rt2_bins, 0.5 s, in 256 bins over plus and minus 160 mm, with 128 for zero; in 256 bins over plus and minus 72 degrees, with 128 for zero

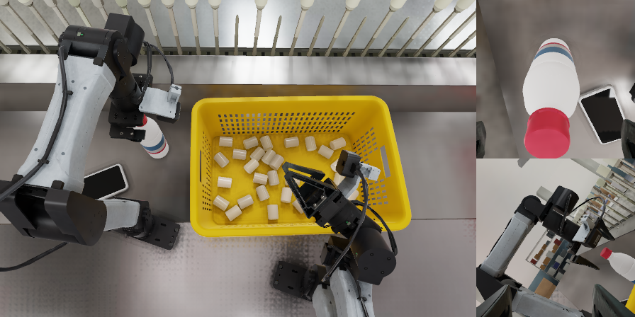R 170 -68 321, 28 92 28, 54 9 -83, 56. L 216 279 217, 2 3 -100, -96 -29 -2, 98. Camera -1 -7 830, 31 7 -95, 32 -95 3

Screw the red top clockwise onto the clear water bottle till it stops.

0 128 128 128 128 128 128 109 128 128 128 125 127 227 1
